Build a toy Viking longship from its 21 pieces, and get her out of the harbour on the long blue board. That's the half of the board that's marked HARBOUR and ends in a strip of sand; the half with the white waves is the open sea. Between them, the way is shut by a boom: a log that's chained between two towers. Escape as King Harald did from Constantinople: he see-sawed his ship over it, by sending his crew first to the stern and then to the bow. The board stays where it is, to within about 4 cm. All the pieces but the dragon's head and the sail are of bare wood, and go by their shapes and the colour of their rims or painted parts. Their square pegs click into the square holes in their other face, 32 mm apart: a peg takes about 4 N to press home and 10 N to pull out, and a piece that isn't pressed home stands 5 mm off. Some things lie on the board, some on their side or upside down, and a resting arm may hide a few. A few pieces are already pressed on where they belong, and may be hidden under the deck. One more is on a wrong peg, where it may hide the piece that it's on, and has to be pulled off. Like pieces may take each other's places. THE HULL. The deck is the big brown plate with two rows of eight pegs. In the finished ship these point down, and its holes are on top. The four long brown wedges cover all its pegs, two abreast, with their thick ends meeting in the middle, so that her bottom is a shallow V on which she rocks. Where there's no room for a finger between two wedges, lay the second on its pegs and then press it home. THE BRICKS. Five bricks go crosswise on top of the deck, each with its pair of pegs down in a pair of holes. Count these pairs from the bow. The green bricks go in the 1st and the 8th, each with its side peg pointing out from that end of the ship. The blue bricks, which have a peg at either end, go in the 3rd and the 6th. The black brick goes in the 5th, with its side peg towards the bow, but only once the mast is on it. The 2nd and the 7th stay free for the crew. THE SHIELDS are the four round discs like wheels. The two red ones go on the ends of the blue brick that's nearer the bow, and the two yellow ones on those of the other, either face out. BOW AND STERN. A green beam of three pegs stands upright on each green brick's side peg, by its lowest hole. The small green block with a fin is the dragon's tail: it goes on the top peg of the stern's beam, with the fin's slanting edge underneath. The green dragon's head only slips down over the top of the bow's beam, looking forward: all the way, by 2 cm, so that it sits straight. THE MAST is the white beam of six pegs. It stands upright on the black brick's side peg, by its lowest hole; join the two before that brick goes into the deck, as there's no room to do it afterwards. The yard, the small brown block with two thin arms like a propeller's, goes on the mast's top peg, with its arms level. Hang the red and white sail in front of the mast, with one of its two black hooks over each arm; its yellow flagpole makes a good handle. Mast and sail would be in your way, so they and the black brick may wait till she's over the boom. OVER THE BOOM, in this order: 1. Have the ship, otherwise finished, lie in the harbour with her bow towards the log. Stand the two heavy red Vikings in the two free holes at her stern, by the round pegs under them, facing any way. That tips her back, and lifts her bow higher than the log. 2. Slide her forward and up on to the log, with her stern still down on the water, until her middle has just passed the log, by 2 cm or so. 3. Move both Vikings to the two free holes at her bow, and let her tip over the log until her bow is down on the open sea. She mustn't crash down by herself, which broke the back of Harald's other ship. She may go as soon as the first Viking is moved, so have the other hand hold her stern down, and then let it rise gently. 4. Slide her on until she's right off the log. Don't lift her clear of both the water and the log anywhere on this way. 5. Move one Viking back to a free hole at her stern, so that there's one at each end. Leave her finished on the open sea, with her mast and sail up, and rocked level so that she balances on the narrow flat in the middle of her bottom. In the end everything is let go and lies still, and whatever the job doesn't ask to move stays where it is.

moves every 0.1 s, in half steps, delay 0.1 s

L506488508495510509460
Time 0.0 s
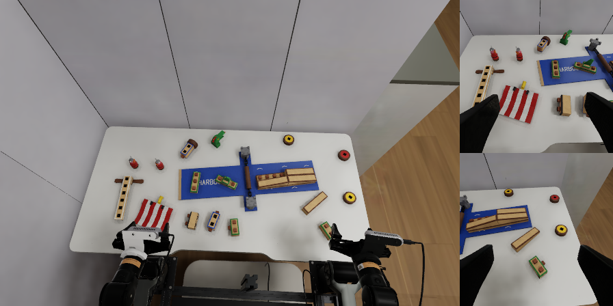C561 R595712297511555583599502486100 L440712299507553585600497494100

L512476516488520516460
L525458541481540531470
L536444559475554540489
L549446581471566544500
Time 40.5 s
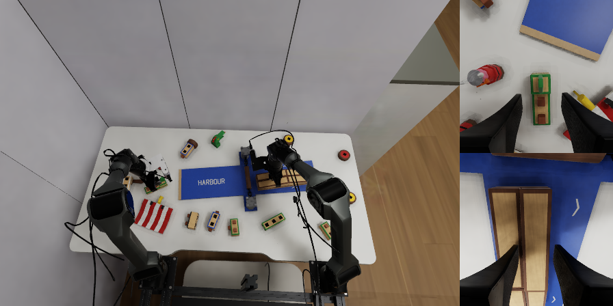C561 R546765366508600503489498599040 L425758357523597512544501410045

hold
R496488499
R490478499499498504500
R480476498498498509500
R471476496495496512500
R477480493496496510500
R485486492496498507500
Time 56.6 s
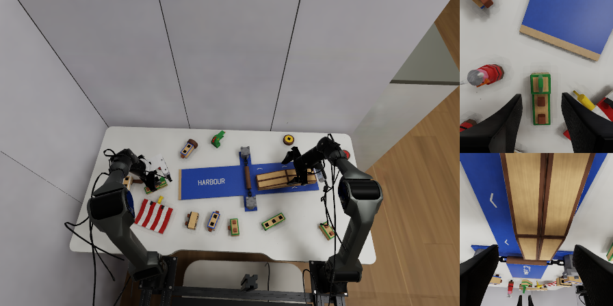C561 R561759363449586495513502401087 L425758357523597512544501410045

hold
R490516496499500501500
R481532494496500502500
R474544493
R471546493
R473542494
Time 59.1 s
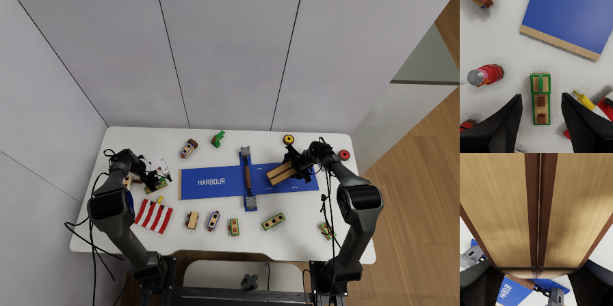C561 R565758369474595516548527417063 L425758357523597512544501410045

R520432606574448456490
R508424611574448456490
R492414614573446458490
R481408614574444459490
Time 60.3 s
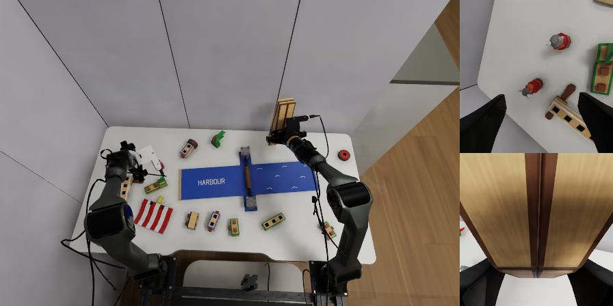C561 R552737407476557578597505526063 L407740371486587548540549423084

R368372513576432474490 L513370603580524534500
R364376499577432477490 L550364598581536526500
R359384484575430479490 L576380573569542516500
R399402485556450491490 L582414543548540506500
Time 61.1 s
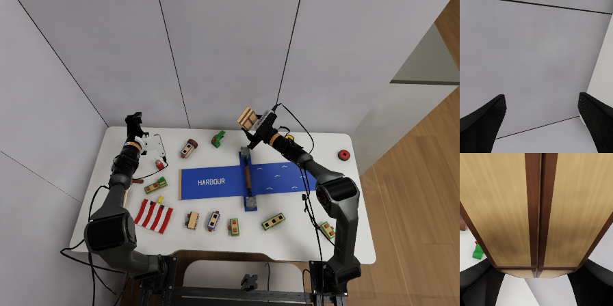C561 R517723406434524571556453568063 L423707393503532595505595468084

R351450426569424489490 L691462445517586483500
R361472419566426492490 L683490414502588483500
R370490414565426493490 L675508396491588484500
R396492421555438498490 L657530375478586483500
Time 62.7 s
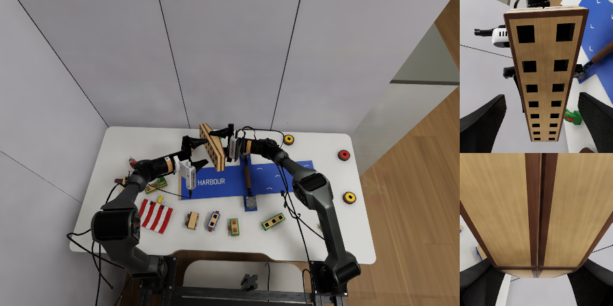C561 R481726385402507521505413549063 L480717367581531549494589454084

L506502500
hold
hold
hold
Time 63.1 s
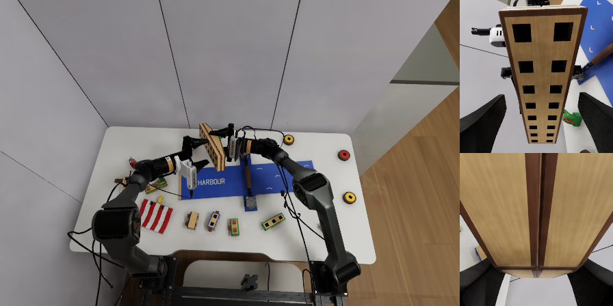C561 R481725385402506521505413549063 L481717368582530549495588453084

hold
L517504507500502500500
L534510516503504500500
L541512523
L540514527
L525508520
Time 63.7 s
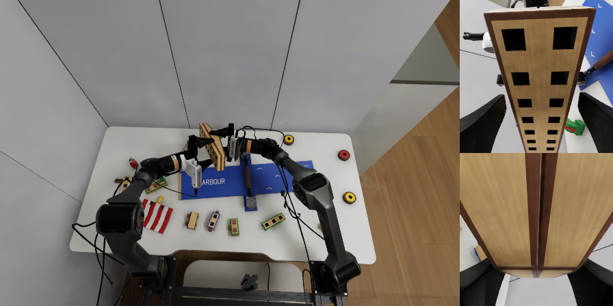C561 R481725385402506521505413549063 L486719369583530547495588454084

L511504512
L499500507501498501465
L498500506501498501465
L497500503501498501479
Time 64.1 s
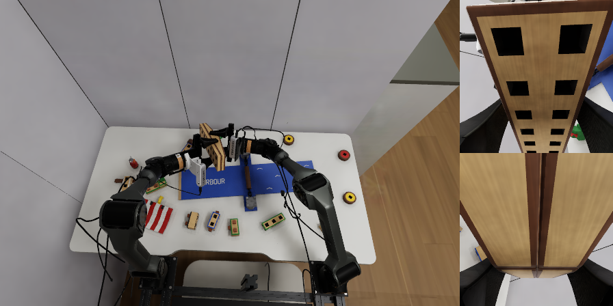C561 R481726385402506521505413549063 L489720371583530547495589454067

L497500503501498501487
L497500503501498501487
L497500503501498501487
L497500503
L497500503
L497502503
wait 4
R500502500500500500534
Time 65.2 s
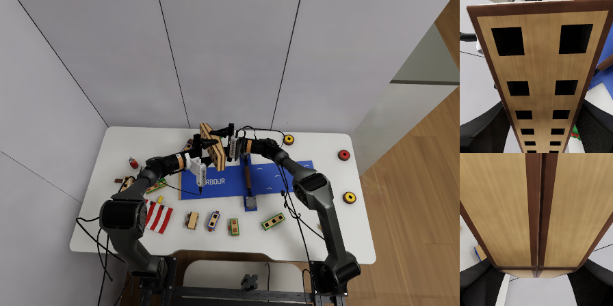C561 R481725385402506521505413548063 L489720371583529548495589454063

R500502500500500500534
R500504500500500500523
R500514503 L507486493501506496490
R502518504 L507482493502506494490
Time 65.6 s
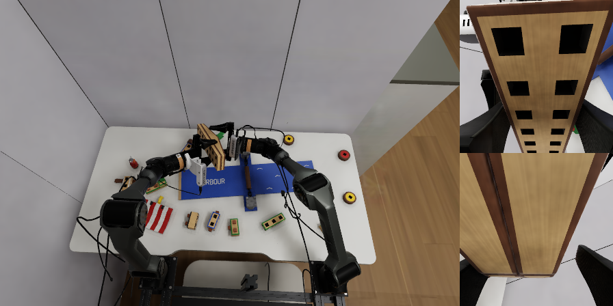C561 R481723385402504521507413548095 L488723372580532550493588453063

R502516504 L507484493501506496490
R500516503 L505486494
R528514498 L503490497
R558510492 L503492500
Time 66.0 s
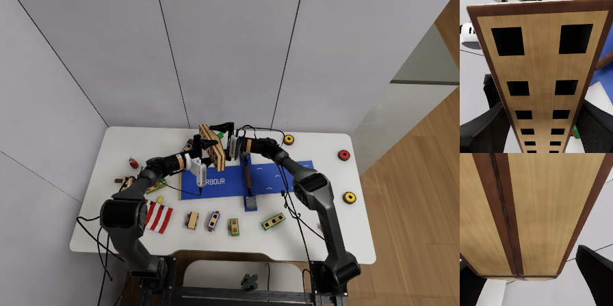C561 R481723385402504521507413548095 L489722371582531548494588453063

R581468502501510499500 L501492501
R593420519507520501500 L500494503
R587368535512532505500 L499496501
R582338543512540508500
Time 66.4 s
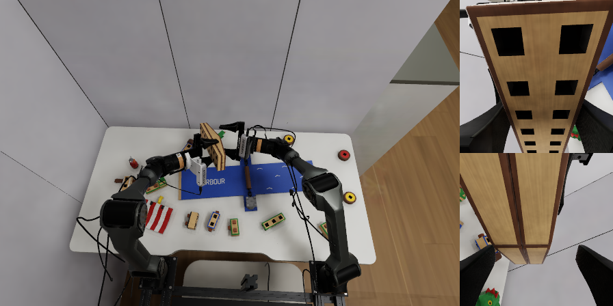C561 R491720384404506526507413549096 L490719371584529547495589455063

R589314547512546513500 L494520500496496504490
R605290553514550520500 L489540501491494508490
R609292552514548523500 L486560498485494511490
R612296549514546526500 L482582500480492514490
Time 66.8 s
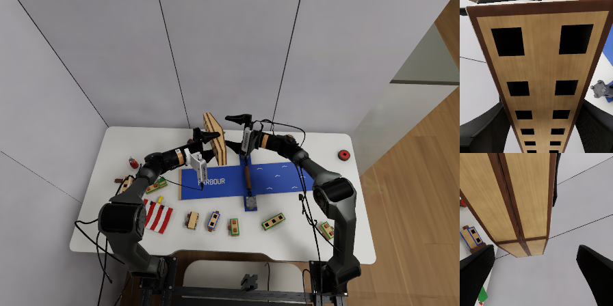C561 R498704387409507541513411544097 L492709372586519547500593463063

R586344533511532523500 L484580499480494514490
R533442511502514510500 L497518500
R506498505 L506474502507502495490
R503508505 L506470502508502494490
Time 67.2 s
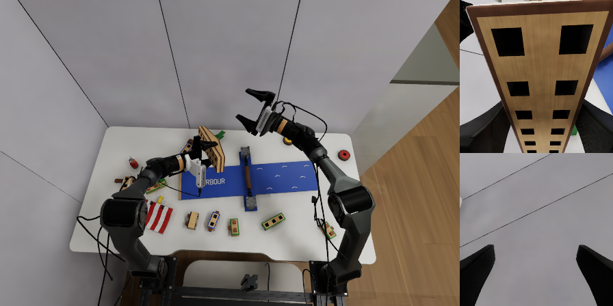C561 R511679393417493555530411533096 L488724371581534547492587451063

R502508504 L506472502508502494490
R502506504 L504476504507500495490
R501506501 L503482503
R500506500 L501492501
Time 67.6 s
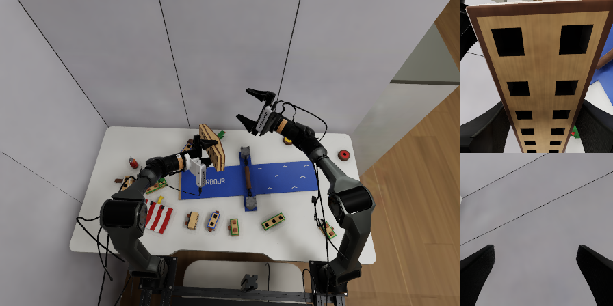C561 R511679393418493556530411534096 L488721371582531548494588453063

hold
hold
hold
hold
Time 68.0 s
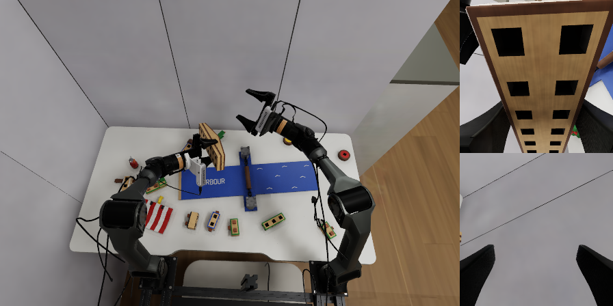C561 R511680393418494557530411534096 L488721372582530548494589454063

hold
R528492514496512502480 L491486519494488495490
R553486528489522506480 L483472541491476489490
R601480549478540513490 L464448570483454477490
R637474563470554519500 L448432588477440466490
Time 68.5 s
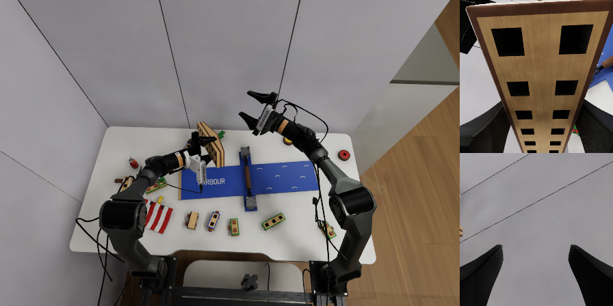C561 R515679395422495562534413536077 L487718375580529553501587451063

R663486570464562522500 L436432590471432458490
R670500571462564525500 L430438585466430451490
R672520565459564528500 L429456571463434448490
R672536559458564529500 L430470561460436446490
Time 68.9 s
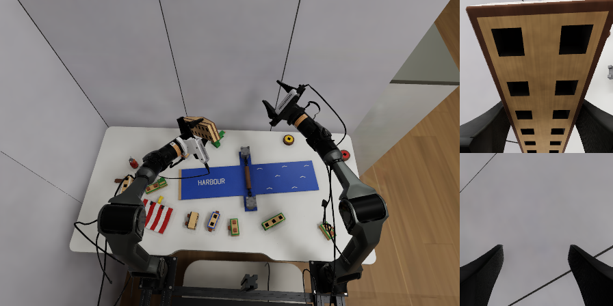C561 R540678407448502585556425536076 L477708389561523576539575446063

R670550550456564531500 L431488548459438444490
R667560541455564532500 L433498539459440444490
R663570530455564535500 L437512529457442443490
R660574522455564535500 L438522522458444441490
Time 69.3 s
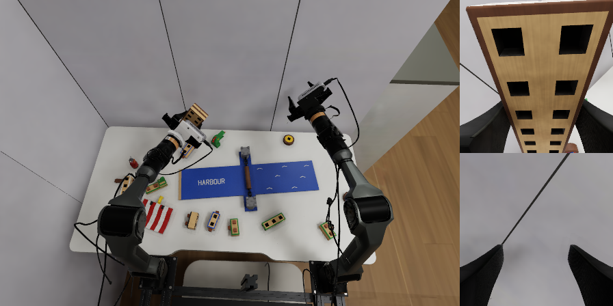C561 R567688415480520596579445528076 L466707397538527588576545454063

R655584509457564536500 L444530512458446441490
R650594497454564537500 L449538506458446441490
R641598481455564538500 L457546497457446440490
R631598467455564538500 L464550489457446440490
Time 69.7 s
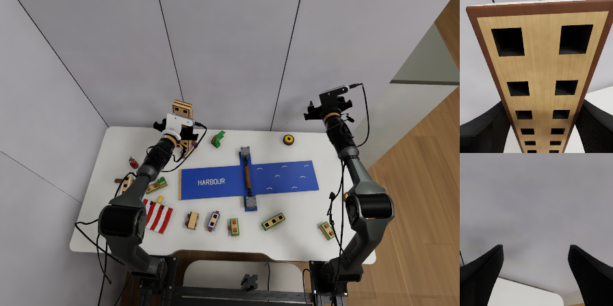C561 R593702415509545589595468506076 L457712399519540590597508476063

R619598456457564539500 L469556481457448440490
R610598448457564539500 L476560476456448442490
R599602443457562539500 L485562468456448442490
R589606440457562539500 L494564462454446443490
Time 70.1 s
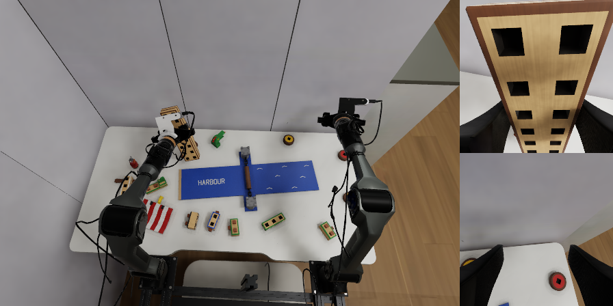C561 R612720406526570567596487476076 L452720395507557582596473510063

R579616444458562541500 L502568456453446445490
R573624448457564542500 L509572451452446446490
R567634458458560541500 L515574447450446448490
R563640462463558539500 L522578442447446448490
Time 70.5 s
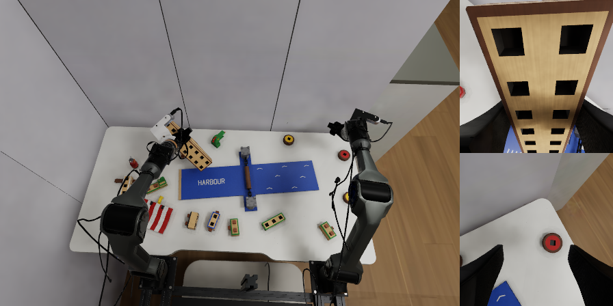C561 R624740396526589537583499445076 L452729388505574567574453547063

R550622477473544527500 L532582437445446451490
R538602488483530519500 L537584434442448454490
R525558499493514507500 L544590429438448458490
R516522503499506501500 L547594426433450461490
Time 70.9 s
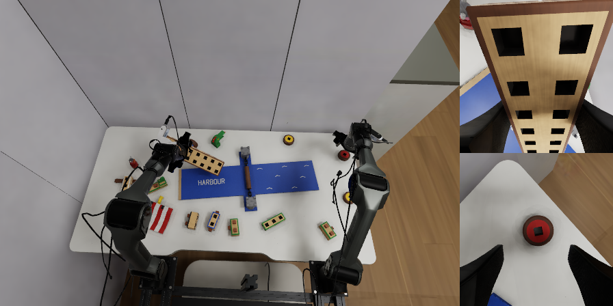C561 R631761391517597516567500426076 L457741378510589545541455579063

R513500506 L551596422430450464490
R512494508 L555594418427450467490
R512496505 L549590423435458477490
R510498504 L543586431444464482490
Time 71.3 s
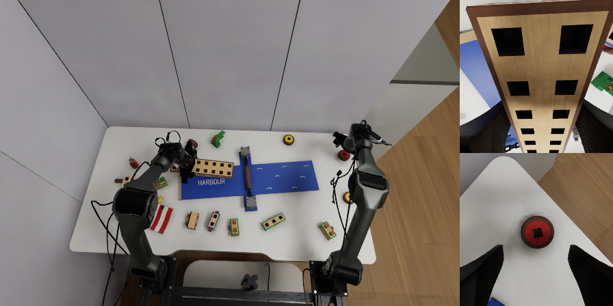C561 R631762391516597515566501425076 L465755368521596517508481598063

R509500502 L525570450461478489490
R507500501 L511558467474490496490
R506500500 L501550474484498499490
R506500500 L497550479489500503490
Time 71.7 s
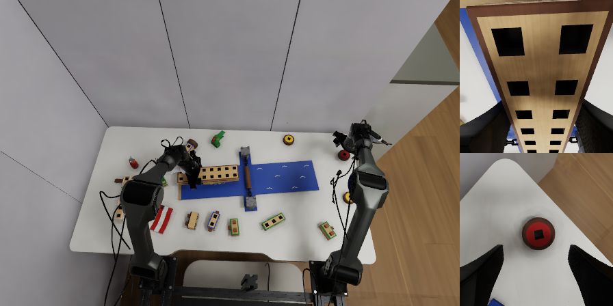C561 R631762392516597516566501425076 L470764363527596504494498600063

R504500498 L496538478490502502490
L496528475489502503490
L496520472489502503490
L494518473489502503490
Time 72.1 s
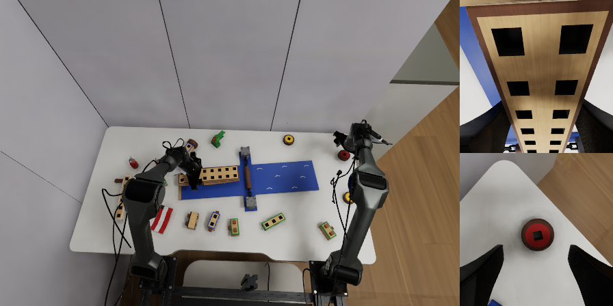C561 R632762392517597516566501425076 L470767364527596504493497600063

L494518473489504503490
L494518473489504503490
L496516478490502502490
L498512482493502502490
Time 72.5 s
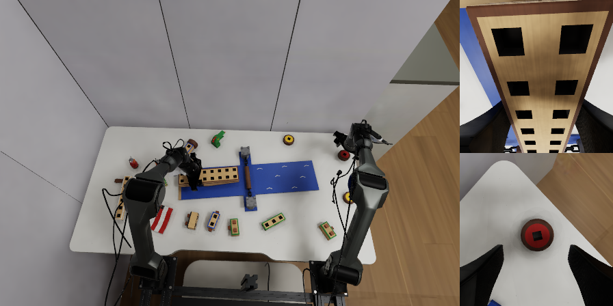C561 R632762392517597516566501425076 L470768363527596503493499600063

L498506487
L498502493
hold
hold
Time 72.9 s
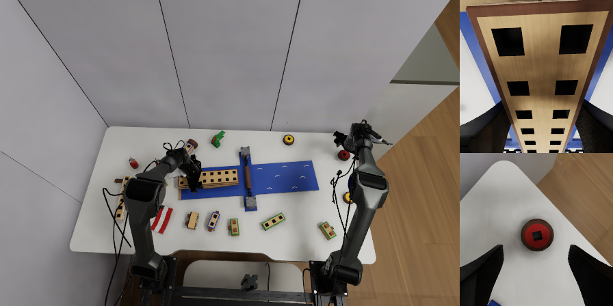C561 R632762392517597516566501425076 L470769361526597500494501600063

hold
hold
L500500500500500500516
L500500500500500500516
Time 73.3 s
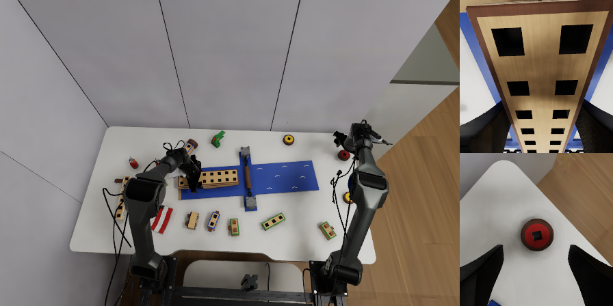C561 R632762392517597516566501425076 L470769361526597500494501600065

L500500500500500500511
hold
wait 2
L494474500
L487448499
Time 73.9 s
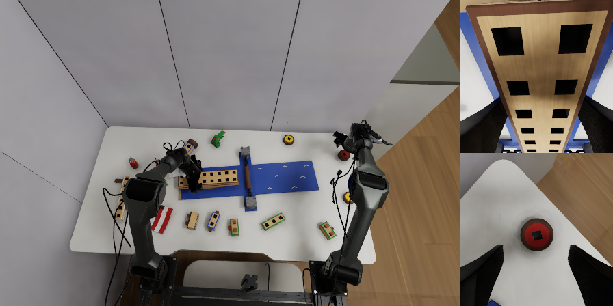C561 R632762392517597516566500425076 L470769361526597500494502600077

L473412494507516501489
L460390488514530502489
L454394483523554504494
L455406481529570507500
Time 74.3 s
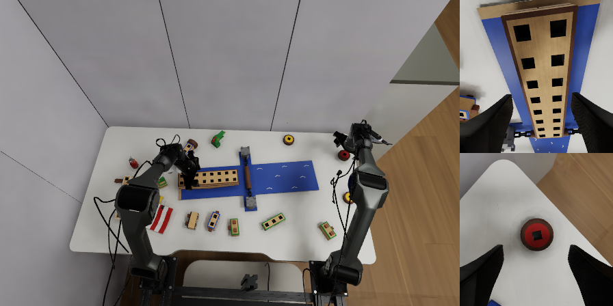C561 R632762392517597516566500425076 L467755359527596501505497600067

L460432494530580511500
L463452505529582512500
L467468519529582515500
L471472533531582514500
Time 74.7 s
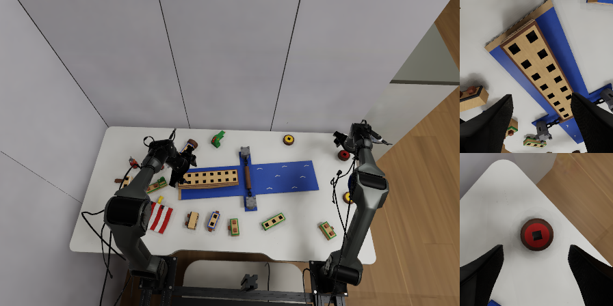C561 R632762392517597516566500425076 L462744358524597506548483586067

L473478543529584515500
L472482547528584517500
L472492550527584518500
L473498551525584520500
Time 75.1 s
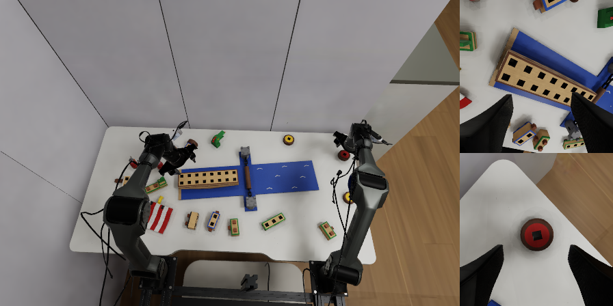C561 R632762392517597516566500425076 L459739364522597511583475551067

L474504557524584521500
L474508562525582523500
L472518574524582524500
L471526584524582524500
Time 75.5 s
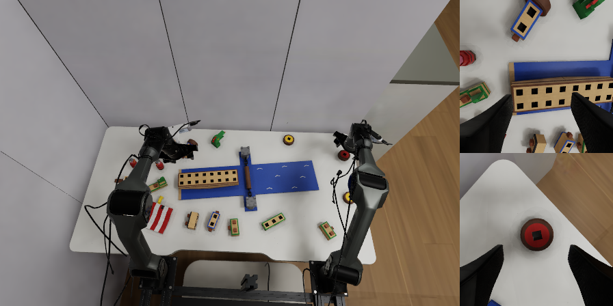C561 R632762392517597516566500425076 L455739372518597515598481503067

L473550605524580524500
L476572618526578525500
L483582600520558520500
L489582579515538513500
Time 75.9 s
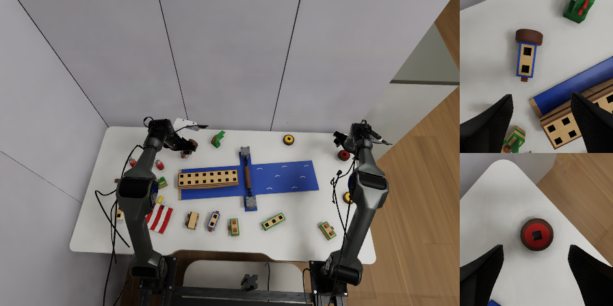C561 R632762392517597516566500425076 L452748387515597519591494458067

L491552546510518506500
L492524527507508504500
L491504519506502502500
L492500515
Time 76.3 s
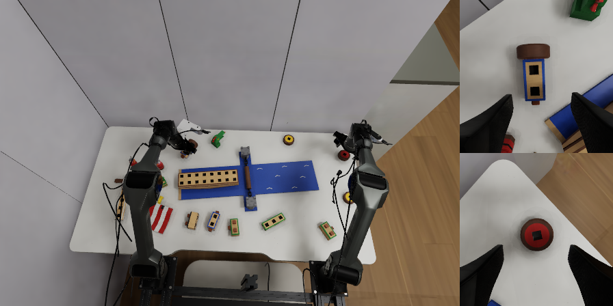C561 R632762392517597516566500425076 L452757393514597520584499447067

L491502510
L491504510
L492502509
L495502506
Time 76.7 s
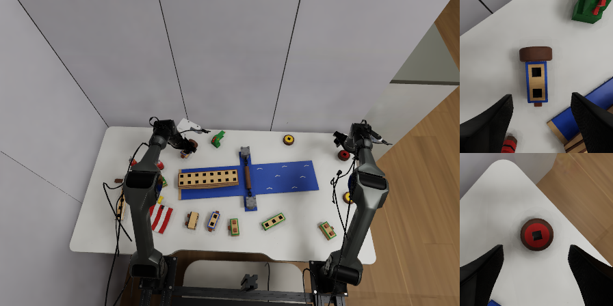C561 R632762392517597516566500425076 L452757394513597521585500447067

L497500503
hold
hold
hold
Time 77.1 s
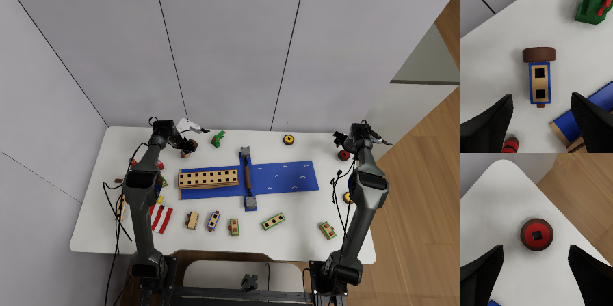C561 R632762392517597516566500425076 L451757395513597522585501447067

hold
R503510503500486500500 L502516504500500500488
R506520502500474500500 L503534511500500500488
R509534505500464500500 L504546514500500500494
R509546508500460500500 L505550515
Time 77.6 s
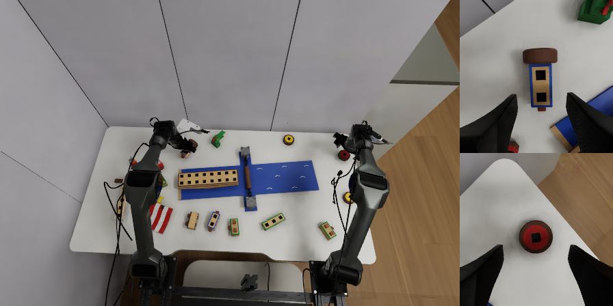C561 R633763392517597517572500430076 L451760396513597522585501447056

R505558512500470500500 L506546514
R504566514500482503500 L508542512
R499548510500492503500 L506526508
R498526506 L506512505
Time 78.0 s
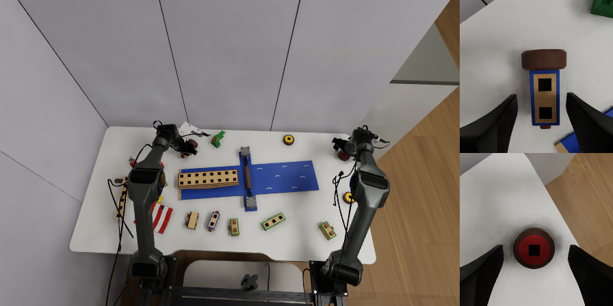C561 R635772393514597519581500442076 L451768397512597522585501447056

R498508506501498501462 L507500504501500499461
R496502504501498501462 L506498502501500499461
R496502504501498501477 L507498501501500499476
R497502503501498501489 L507498501501500499486
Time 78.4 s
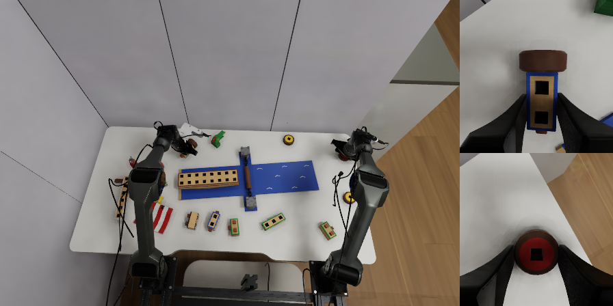C561 R635773393514597519582500443051 L451769398512597522585501447032

R497502503500500503489 L507498501501500499486
R499502501500500503489 L506500500501500499486
R499474501 L506472500
R499448501 L505444497
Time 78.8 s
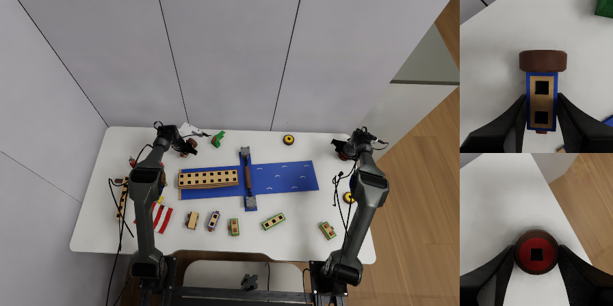C561 R635773394513597520582501443050 L451769398512597523585502448032

R464434519507484495490 L516414479498482490490
R429426541515468489490 L525390466499462480490
R380442559525450484490 L535396446498440469490
R347464567529438483490 L541416424496428462490
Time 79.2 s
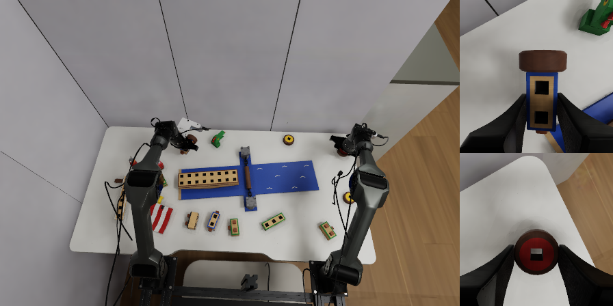C561 R629766397512596525587501451050 L453757395515596525591497458032

R332478559530434481490 L540438413492422458490
R329480551533432481490 L537446413493418456490
R329472538536434481490 L532450410492418455490
R327468528537436482490 L526454408492418455490
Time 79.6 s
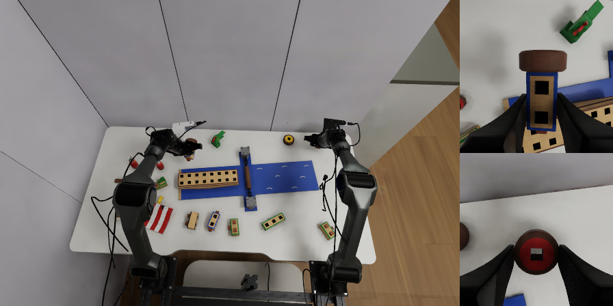C561 R601764406507590543599499485050 L460746381523593529597476500032

R327462514537436485490 L520462405489418455490
R324460502538436488490 L517470403489420455490
R325456486539438489490 L511480400487420454490
R326454476539440492490 L507488399486420455490
